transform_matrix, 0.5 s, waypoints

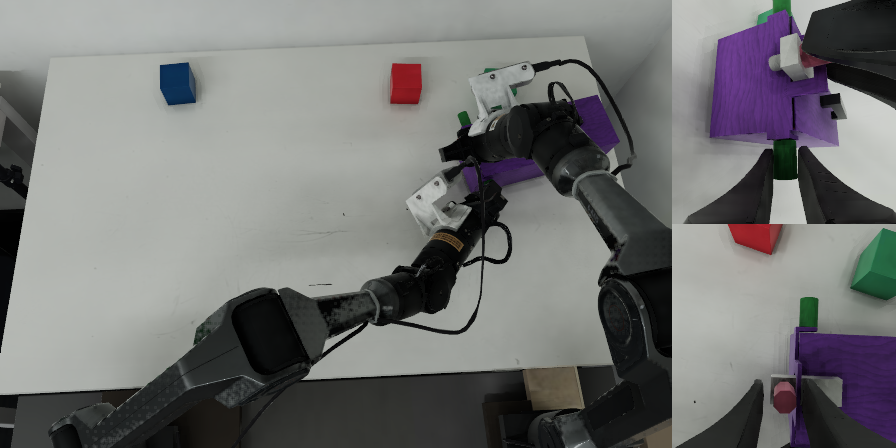R 416 -218 106, 41 9 -91, 25 -97 2, 25. L 355 -244 65, 76 -58 -30, 2 -43 90, 15. Camera 0 -1 853, 37 -1 -93, -3 -100 0
right matrix: 0.875 0.253 0.413 0.416 0.237 -0.967 0.090 -0.218 0.422 0.019 -0.906 0.106; gripper: 0.025
left matrix: 0.651 0.022 0.758 0.355 0.691 -0.431 -0.581 -0.244 0.314 0.902 -0.296 0.065; gripper: 0.015

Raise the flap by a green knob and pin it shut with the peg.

right matrix: 0.867 0.246 0.433 0.417 0.231 -0.969 0.087 -0.218 0.441 0.025 -0.897 0.112; gripper: 0.026
left matrix: 0.656 0.029 0.755 0.354 0.691 -0.426 -0.584 -0.245 0.304 0.904 -0.299 0.066; gripper: 0.037
